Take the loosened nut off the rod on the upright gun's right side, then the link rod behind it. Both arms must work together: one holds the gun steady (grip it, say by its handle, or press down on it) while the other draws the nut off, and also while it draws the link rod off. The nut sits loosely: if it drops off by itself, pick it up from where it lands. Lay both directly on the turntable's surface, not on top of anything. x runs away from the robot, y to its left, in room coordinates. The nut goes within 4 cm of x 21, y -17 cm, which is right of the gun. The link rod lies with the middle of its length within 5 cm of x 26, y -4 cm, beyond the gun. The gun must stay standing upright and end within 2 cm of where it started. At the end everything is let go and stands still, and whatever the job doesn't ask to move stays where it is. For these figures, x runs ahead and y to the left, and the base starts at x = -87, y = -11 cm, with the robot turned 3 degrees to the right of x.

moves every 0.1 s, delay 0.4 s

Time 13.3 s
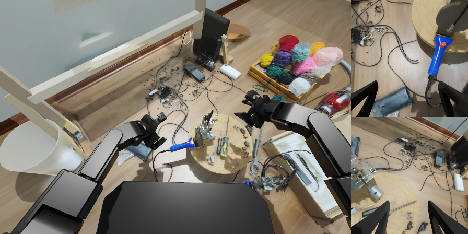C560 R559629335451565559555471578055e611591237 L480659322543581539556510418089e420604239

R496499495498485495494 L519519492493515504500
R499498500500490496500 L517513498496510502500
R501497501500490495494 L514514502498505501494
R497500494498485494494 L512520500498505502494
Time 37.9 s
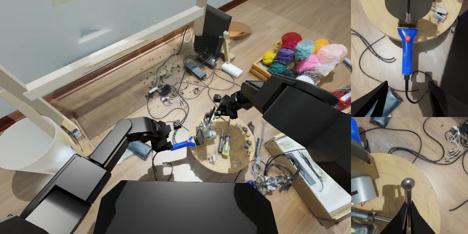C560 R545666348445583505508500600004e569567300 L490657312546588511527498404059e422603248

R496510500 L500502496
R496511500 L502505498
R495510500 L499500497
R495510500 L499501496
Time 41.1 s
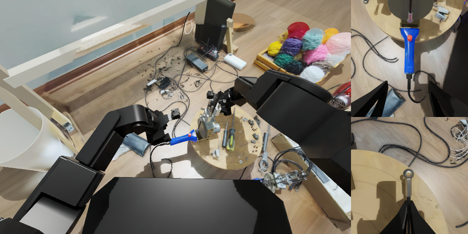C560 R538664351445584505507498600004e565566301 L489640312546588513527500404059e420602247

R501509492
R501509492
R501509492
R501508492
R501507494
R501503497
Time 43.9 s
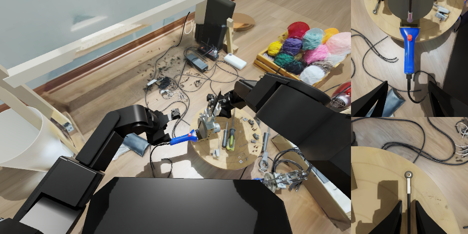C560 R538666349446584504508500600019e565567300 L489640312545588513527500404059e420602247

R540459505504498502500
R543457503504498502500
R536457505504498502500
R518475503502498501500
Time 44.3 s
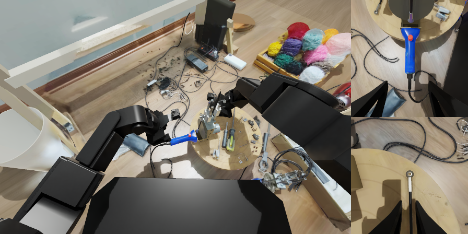C560 R540664349447585502510504599019e572568298 L489640312545588513527501404059e420602247

R504490502
R498496501
R498496502
R498496502
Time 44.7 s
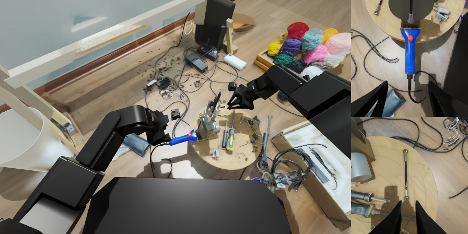C560 R557649349446584504510502599019e595567290 L490640312546588513527501404059e420602246

R498496502
R498496502
R499497502
R500498501
hold
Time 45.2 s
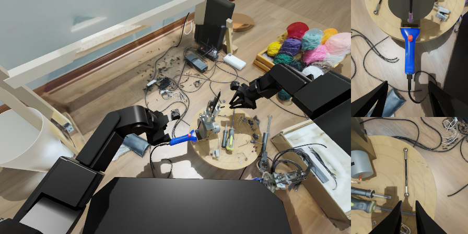C560 R558649349446584504510502599019e596567289 L489641312545588513527500404059e420602246

hold
hold
hold
hold
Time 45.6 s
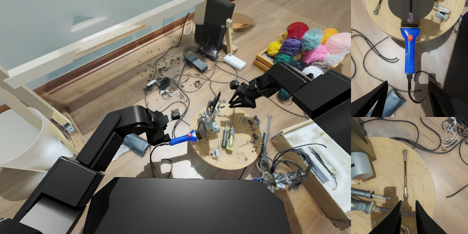C560 R558648350445584504509501600019e596567289 L489641312545588513527500404059e420602246

hold
hold
hold
hold
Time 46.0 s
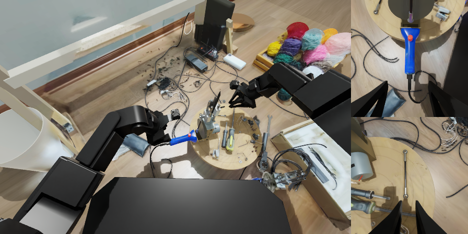C560 R557648350446584504509501600019e596567289 L489641312545588513527500404059e420602246

hold
hold
hold
hold
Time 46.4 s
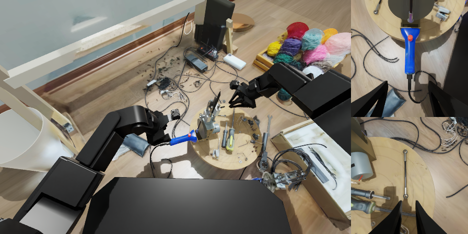C560 R557648350446584504509501600019e596567289 L489641312545588513527500404059e420602246

hold
hold
hold
hold
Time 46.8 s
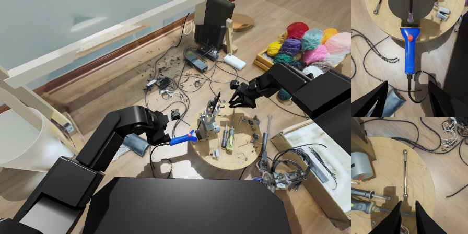C560 R557648350446584504509501600019e596567289 L489641312545588513527500404059e420602246

done
